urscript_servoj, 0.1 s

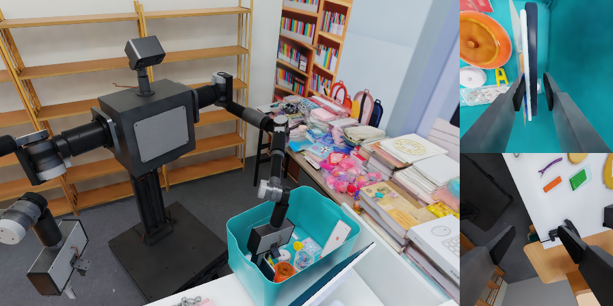R joints 22 26 -11 -109 102 95 -2, 436 -469 301, 0 0 -100, 72 -69 0, 54. L joints 0 94 14 -52 -108 72 -39, 663 32 131, -5 -20 -98, -22 -95 21, 21. Torso joints 530. Base. Camera 1009 -460 997, -60 57 -56, 69 72 0
servoj([0.3831, 0.4543, -0.1892, -1.8977, 1.7818, 1.6661, -0.0297]) # right
rq_move(86) # right
servoj([0.0041, 1.6354, 0.2359, -0.9072, -1.8846, 1.2484, -0.6892]) # left
rq_move(190) # left
set_torso([0.530])
set_base([0.000, 0.000, 0.0000])

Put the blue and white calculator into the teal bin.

rq_move(88) # right
servoj([0.0280, 1.6092, 0.1972, -0.9165, -1.9057, 1.2050, -0.6633]) # left
rq_move(167) # left
set_base([0.000, 0.000, 0.0001])
